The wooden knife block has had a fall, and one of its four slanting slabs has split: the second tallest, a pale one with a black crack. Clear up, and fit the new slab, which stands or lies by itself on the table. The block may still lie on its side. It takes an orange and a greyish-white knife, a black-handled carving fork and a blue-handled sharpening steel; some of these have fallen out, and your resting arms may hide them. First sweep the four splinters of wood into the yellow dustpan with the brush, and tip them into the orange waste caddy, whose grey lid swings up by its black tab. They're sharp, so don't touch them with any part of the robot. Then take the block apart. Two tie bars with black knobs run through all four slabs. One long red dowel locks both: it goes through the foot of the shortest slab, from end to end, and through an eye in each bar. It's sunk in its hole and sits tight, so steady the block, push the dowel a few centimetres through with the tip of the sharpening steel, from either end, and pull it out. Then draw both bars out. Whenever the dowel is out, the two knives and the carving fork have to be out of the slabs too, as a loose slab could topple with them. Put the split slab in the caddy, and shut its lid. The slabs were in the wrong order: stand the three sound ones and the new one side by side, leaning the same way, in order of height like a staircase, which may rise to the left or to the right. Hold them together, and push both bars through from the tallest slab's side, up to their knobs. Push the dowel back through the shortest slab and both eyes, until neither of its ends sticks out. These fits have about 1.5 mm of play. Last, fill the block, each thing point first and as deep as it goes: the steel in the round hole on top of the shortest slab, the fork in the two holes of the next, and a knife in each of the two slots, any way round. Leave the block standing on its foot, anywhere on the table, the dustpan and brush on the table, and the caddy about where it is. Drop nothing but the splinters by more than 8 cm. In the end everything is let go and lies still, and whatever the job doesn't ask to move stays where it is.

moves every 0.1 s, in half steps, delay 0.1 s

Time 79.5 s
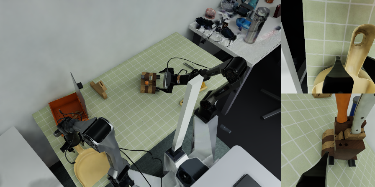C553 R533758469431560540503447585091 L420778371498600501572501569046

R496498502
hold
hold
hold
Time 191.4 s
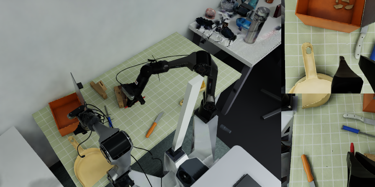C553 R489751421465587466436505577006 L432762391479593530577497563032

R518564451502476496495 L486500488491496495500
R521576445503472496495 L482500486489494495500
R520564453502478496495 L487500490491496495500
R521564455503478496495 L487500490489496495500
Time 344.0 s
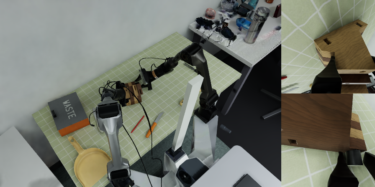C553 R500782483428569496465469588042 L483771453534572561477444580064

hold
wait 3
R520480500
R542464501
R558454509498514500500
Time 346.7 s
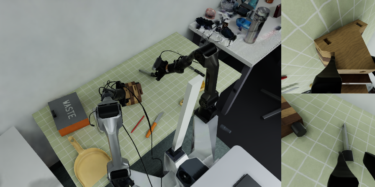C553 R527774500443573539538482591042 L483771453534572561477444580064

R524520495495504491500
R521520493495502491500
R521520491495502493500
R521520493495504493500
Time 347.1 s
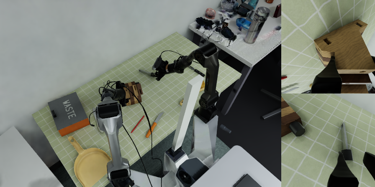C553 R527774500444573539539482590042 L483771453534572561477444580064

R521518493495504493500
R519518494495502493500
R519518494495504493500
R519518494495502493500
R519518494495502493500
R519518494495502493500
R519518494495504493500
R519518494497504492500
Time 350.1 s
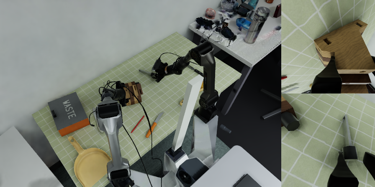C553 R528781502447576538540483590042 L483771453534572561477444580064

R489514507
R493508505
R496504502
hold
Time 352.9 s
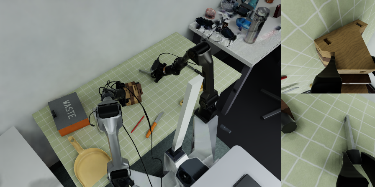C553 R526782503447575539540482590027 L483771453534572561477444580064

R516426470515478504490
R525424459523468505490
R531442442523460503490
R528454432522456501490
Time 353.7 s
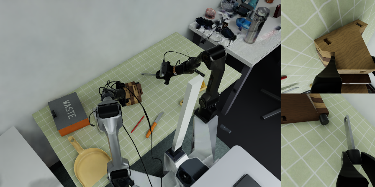C553 R533769488433569527504467594027 L483771453534572561477444580064

R516526432492464497490
R516534432486468498490
R520540429482470498490
R518536435482472498490
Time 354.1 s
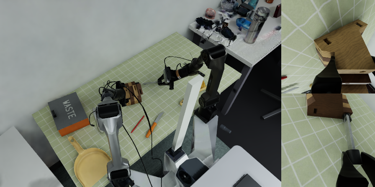C553 R535773478430571509483471594027 L483771453534572561477444580064

R519532439482474498490
R516526446484478500490
R515520454486482500490
R500516464490490501490
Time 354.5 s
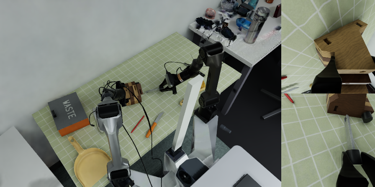C553 R537778471431572494470480593027 L483771453534572561477444580064

R491514473494494501490
R483512480
R486508484
R486506488
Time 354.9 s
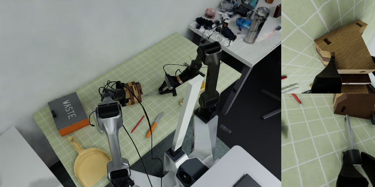C553 R536780468431572490467482593027 L483771453534572561477444580064

R487504490
R486504488
R487504490
R493506493
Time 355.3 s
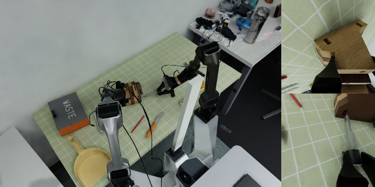C553 R533780466430571489467482593027 L483771453534572561477444580064

R498506496
R502504498
R504504498
R504504498
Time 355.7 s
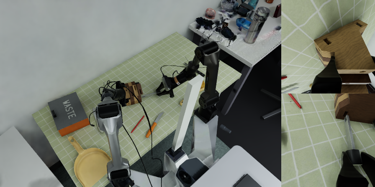C553 R532781466431571489467482593027 L483771453534572561477444580064

R502504498
R502504498
R504504498
R504504500
R504504498
R504504498
R504504498
R504504498
R504504498
R500502496
R495502495
R493502495
R491500495
R490500497
R490500497
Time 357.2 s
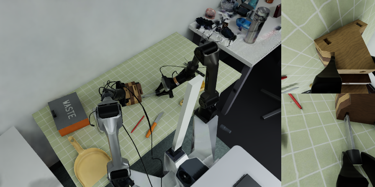C553 R531781465431571488466482592027 L483771453534572561477444580064

R488498499
R488498499
R486500500
R484500498
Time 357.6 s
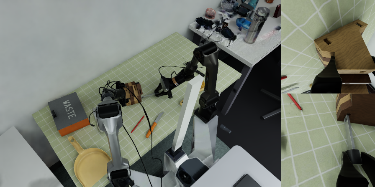C553 R529781465431572489466482592027 L483771453534572561477444580064

R488498497
R494500499
hold
hold
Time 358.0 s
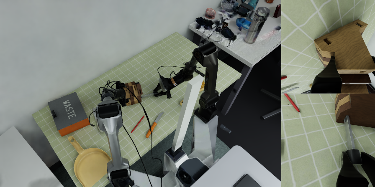C553 R528781464431572489467482593027 L483771453534572561477444580064

R494500497
R487500494
R483500492
R483500492
R481500492
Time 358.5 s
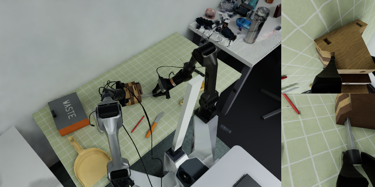C553 R526781464431572489467482593027 L483771453534572561477444580064

R479500492
R479500492
R479500492
R479500492
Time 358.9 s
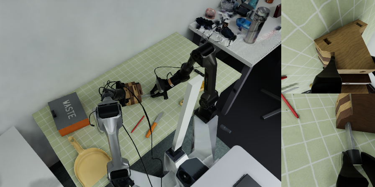C553 R522781462431572489467482593027 L483771453534572561477444580064

R479500492
R479500492
R479500492
R479500492
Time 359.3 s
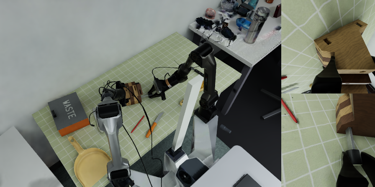C553 R519781461431572489467482592027 L483771453534572561477444580064

R477500493
R477500495
R477500493
R479498492498502500490
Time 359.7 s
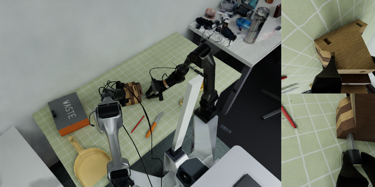C553 R515781460431572489466482592027 L483771453534572561477444580064

R479498494
R479498494
R477500495
R479500494
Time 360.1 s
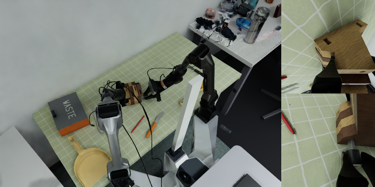C553 R512781459431572489467482593027 L483771453534572561477444580064

R479498492
R483498494
R485498496
R483498496
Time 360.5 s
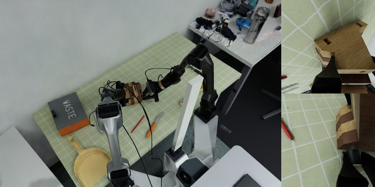C553 R509781458431572489467482593027 L483771453534572561477444580064

R485498496
R490500497
R494500499
R496498498
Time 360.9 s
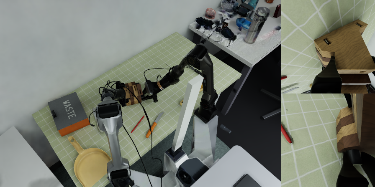C553 R508781458431572489467483593027 L483771453534572561477444580064

R496498498
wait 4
R498500498498500502515
R498498498498500502515
R498498500500500502511
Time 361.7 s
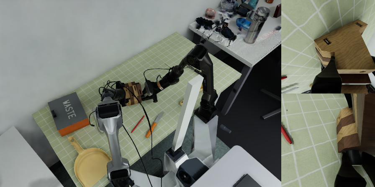C553 R508781457432572489467483593035 L483771453534572561477444580064

hold
hold
hold
hold
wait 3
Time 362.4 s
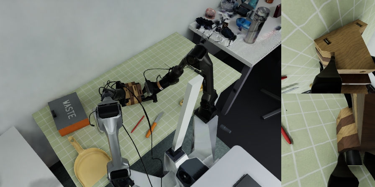C553 R507781458431572489467483593041 L483771453534572561477444580064

R520480502498500500540 L500500500500500500524
R541462503498500500540 L500500500500500500524
R538440497513498506534 L500498500502500502516
R529432492527496509515 L498490504
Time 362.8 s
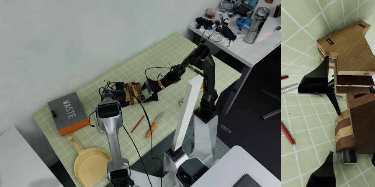C553 R509777458430570489468482593080 L483773452534573559475446580086

R518454496525498507505 L499488506
R508460497527498507500 L499486506
R504464498527500507500 L497486508504500503500
R502464496529500507500 L497486508504500503500
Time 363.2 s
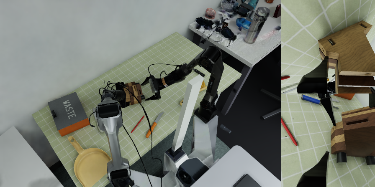C553 R510767456425566497468468589089 L483773451534573559475446581087

R504478500521500504500 L497486508506500503500
R506484501518502502500 L497486508506502503500
R506486499516502500500 L495486509506502503500
R506486499516502500500 L495486509504500503500
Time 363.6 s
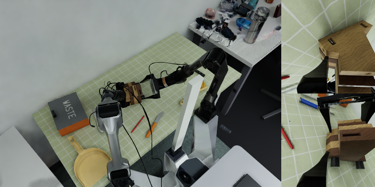C553 R509762455421561503469456584089 L483773451535573559475446581087

R506488499514500500500 L495486509506500503500
R508490501514500500500 L495486509506500503500
R508492501512500499500 L495486509506500503500
R508490499512500499500 L495486507504500503500
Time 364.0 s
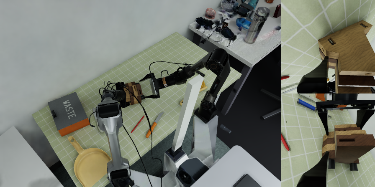C553 R508758455419558508471449581089 L483773451535573559475446581087

R508494499510500499500 L495486507504500503500
R510500501508502497500 L495486507
R510506501503502496500 L495486507504502503500
R510508501 L495488507504502503500
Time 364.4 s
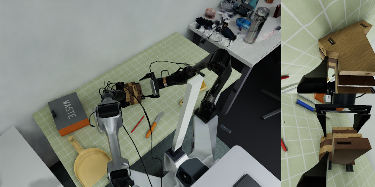C553 R508756455418556510471444578089 L483773451535573559475446581087

R510508501 L495486507506502503500
R510508501 L495486509506500503500
R510508501 L495486509506500503500
R510508501 L495486507504500503500
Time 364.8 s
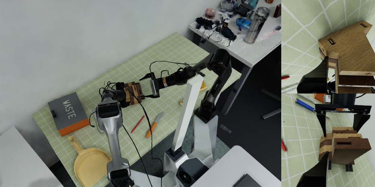C553 R508756455418556510471444578089 L483773451535573559475446581087

R510508501 L495486507504500503500
R510508501 L495486507504500503500
R510508501 L495486507504502503500
R510508501 L495486507506502503500
R510508501 L495486509506502503500
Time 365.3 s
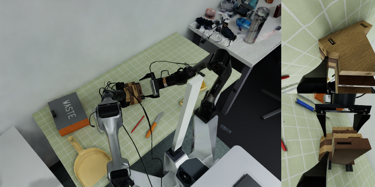C553 R508756455418556510471444578089 L483773451535573559475446581087

R508508501 L495486509506502503500
R506506501 L495486507504500503500
L495486507504500503500
L495486509
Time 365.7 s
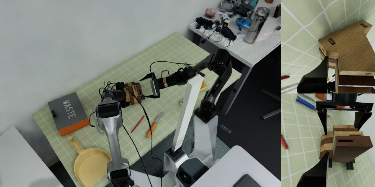C553 R509757455419558511471445578089 L483773451535573559475446581087

L495486509506500503500
R500502498 L485468490506502503500
R496504500 L475450473504500503500
R494506501 L477444475506502503500
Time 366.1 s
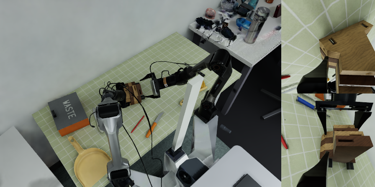C553 R509757455419558511471445578089 L483772449535573559475447581087

R492506503 L476448485506500503500
R491508505 L491476511506502503500
R489506505 L504498530504502503500
R487502506 L494480513504500503500
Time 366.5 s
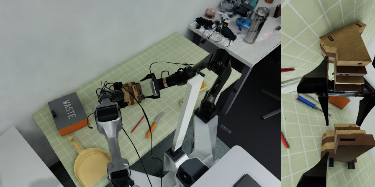C553 R509759455420559510470446578089 L481769448535573559475446581087

R485500506 L482460488504500503500
R483500506 L465462460504504518500
R482500504 L455472443504508532500
R482498504 L449490442503512544500
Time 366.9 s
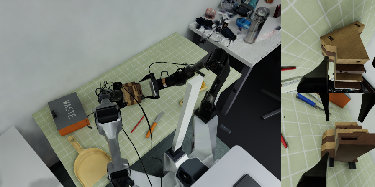C553 R508760455420560511470446579089 L479767445533575558478447582087

R482498504 L445500448504514550500
R484498504 L441500459507514554500
R484496504 L439498463509516555500
R484496504 L442492467509520555500
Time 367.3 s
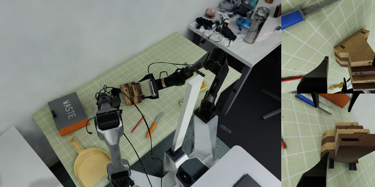C553 R507761456420560511470446579089 L472769434520582554497446584087

R482498504 L442488469509522555500
R482498504 L444484473511522553500
R484498504 L447482476511524553500
R484498504 L451480482512524553500
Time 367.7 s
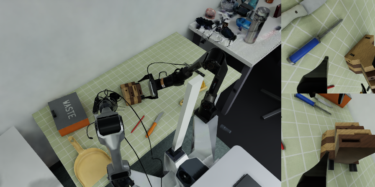C553 R506761456420560511470446579089 L464771427503585553523448582087

R484498504 L454476483512526553500
R484498502 L458474487514528551500
R484496502 L465472492514530549500
R484496504 L471472495514532547500
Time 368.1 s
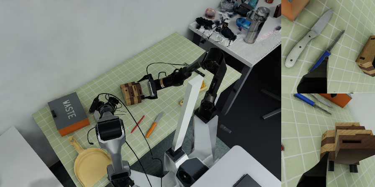C553 R505762456420560511470446579089 L457771422490583556547455576087

R484498504 L473472497514534547500
R484498504 L482472500514536547500
R484498504 L486472504515538544500
R484496504503500506500 L493472505515540542500
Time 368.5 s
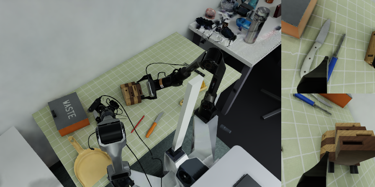C553 R504762456420560511470446579089 L454770420483578560568465564087

R484498504 L501474506515542542500
R484498504 L509476509515544538500
R484498504 L515478510515546537500
R484496504 L523480509514548533500
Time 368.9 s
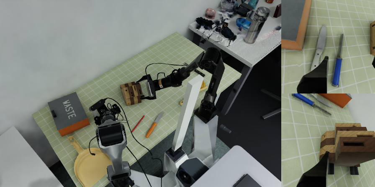C553 R504763456420559511470445578089 L454770419483574565584477549087

R484496504 L531484508514548531500
R484498502 L537488508513548527500
R484498502 L541490505513548525500
R484498504 L549494502511550523500
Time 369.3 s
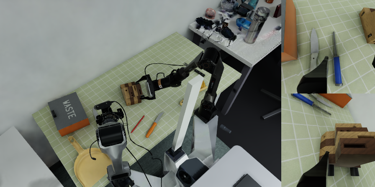C553 R503763456420559511470445578089 L459771419490570570596489526087

R484498504 L554500499511552521500
R484498504 L562504494508554517500
R484498504 L567510490508556515500
R484498504 L572514483505556511500
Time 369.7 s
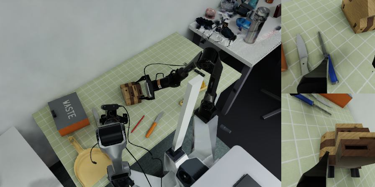C553 R502764456420559511470445578089 L467773418502569573600498499087

R484498504 L576516477505556509500
R486496504 L573514473505554505500
R486496504 L567510474504548503500
R486496504 L556506477504540502500
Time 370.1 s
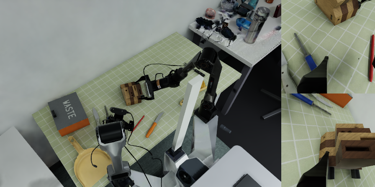C553 R501764457420559511470445578089 L478777413520570569596501472087

R486496504 L546504480504534500500
R486496504 L538502485504528500500
R488496503 L533500488504522498500
R488496501 L525498491504518498500
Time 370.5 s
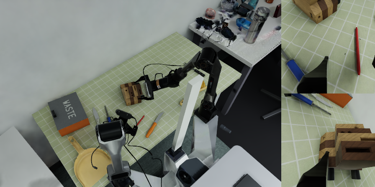C553 R501764457420559511470445578089 L485779409531570564590500456087

R488496501 L523496493504516500500
R488496503 L521496493504514500500
R488496503 L519496494504514500500
R490494503 L521496493504514498500
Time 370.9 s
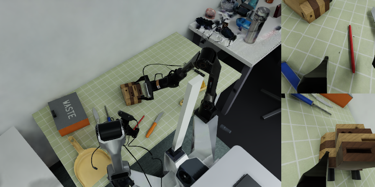C553 R500765457420559511470445578089 L488780408535571561587500451087

R490494503 L518494498506514497500
R490494503 L514494500506510497500
R490494503 L508492503506506499500
R490496503 L507492505506504499500
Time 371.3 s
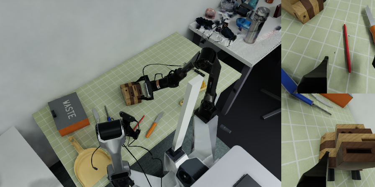C553 R500765457420559511470445578089 L490780406538571560585499447087

R490494503 L505492505506504499500
R492496503 L503490508506504499500
R492496503 L503490508
R492496503 L503490508
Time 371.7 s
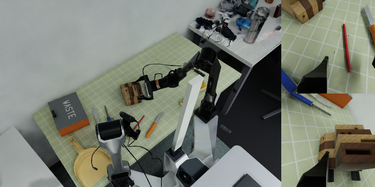C553 R500764457420558511471445578089 L490780406538571559584499446087

R494498503 L503490508
R494498503 L503490508506502499500
R494498503 L505490507506502499500
R494498503 L503490508506502499500
R494498503 L503490508
R494498501 L503490508
R494498501 L503490508
R496498502 L503490508
R496498500 L503490508
R496498500 L503490508
R496498500 L503492506
L503494506
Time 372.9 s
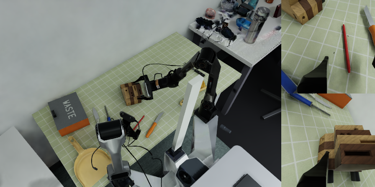C553 R500764457419558511471445578089 L490780406539570560584500446087

L503494506
L503494506
L502494504
L502494504
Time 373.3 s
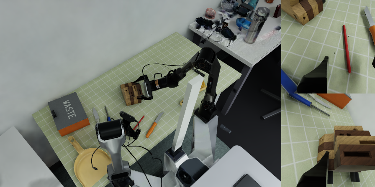C553 R499764457419558511471444578089 L490780406539570560584500446087

L502494504
L502494504
L502494504
L502494504
L502494504
L500496504
L500496502
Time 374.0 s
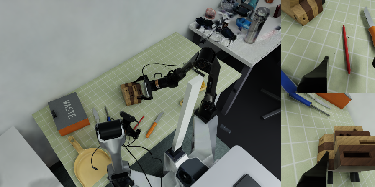C553 R499764457419558511471444578089 L491780407539570560584500446087

hold
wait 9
R500500500500500500463 L504510500500500500460
R500500500500500500463 L506520499500502500460
R500500500500500500477 L506518497500500500460
